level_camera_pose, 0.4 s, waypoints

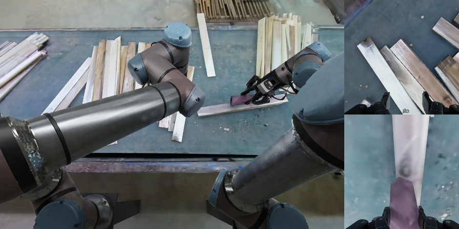R 339 694 416, -50 87 -7, 13 0 -99, 45. L 12 627 391, 0 100 0, -71 1 71, 54. Camera 767, -1 90 43, 100 1 0
R585673354450587493513500401045 L503657348500600500429501571054

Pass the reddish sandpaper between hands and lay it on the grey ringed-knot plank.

R587674353450587494513500401005
